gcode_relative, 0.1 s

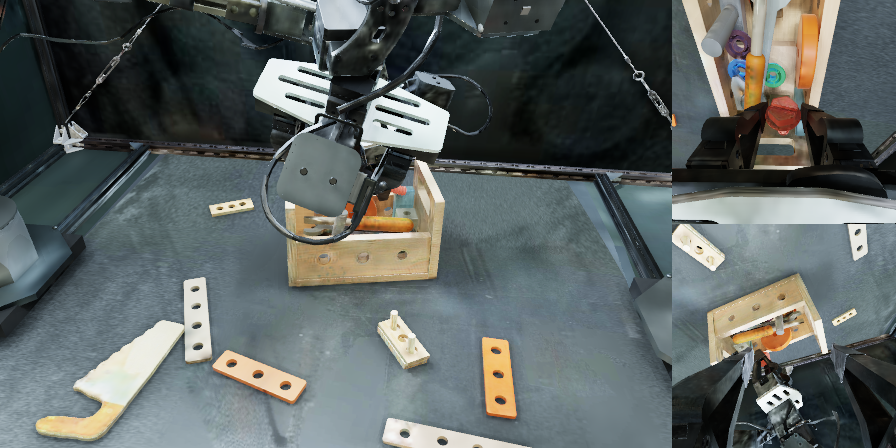R -52 -9 236, 40 19 -90, 8 97 24, 60. L 168 -44 106, 6 -26 -97, 97 24 -1, 32. Camera -495 -67 480, 83 11 -55, 13 -99 0

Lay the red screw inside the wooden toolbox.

T1 G91 G1 X0.0 Y0.0 Z0.0 A0.0 B0.0 C0.0 S60.4
T2 G91 G1 X-0.4 Y0.2 Z-4.1 A0.0 B0.0 C0.0 S12.1
